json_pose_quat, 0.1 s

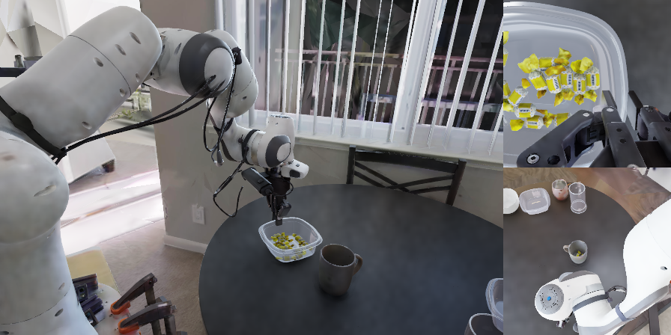R 650 221 55, -1 -5 -100, 19 98 -5, 17. Camera 55 -484 660, 52 75 -42, 83 -56 2
{"arm": {"position": [0.650, 0.221, 0.055], "rotation": [0.002, -0.095, -0.995, 0.025], "gripper": 0.017}}

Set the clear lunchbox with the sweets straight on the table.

{"arm": {"rotation": [0.003, -0.094, -0.995, 0.024], "gripper": 0.000}}
